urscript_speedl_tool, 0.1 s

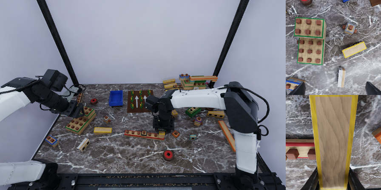R 94 606 400, -1 100 1, 99 1 -14, 31. L -328 460 418, 12 91 40, 96 -1 -26, 83. Camera 660, -1 65 76, 100 1 0

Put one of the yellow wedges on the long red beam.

speedl(in_tool([0.001, -0.002, 0.016, 0.00, 0.00, 0.00]), a=5) # right
rq_move(255) # right
speedl(in_tool([0.000, 0.000, 0.000, 0.00, 0.00, 0.00]), a=5) # left
rq_move(31) # left
